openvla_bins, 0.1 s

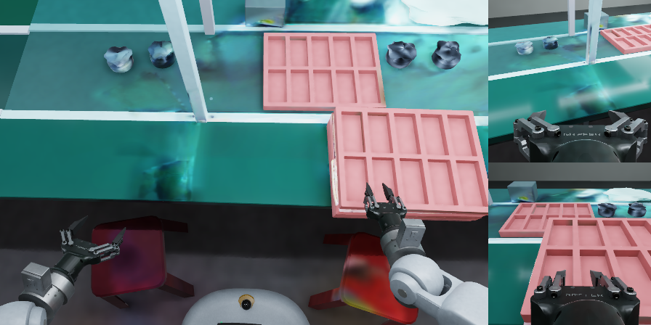R 353 62 919, 5 -59 80, 100 4 -3, 40. L -344 148 856, 23 -54 81, 96 25 -10, 102. Camera 1024, -2 -37 -93

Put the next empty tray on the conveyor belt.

128 130 133 128 128 128 101 128 128 128 128 128 128 255
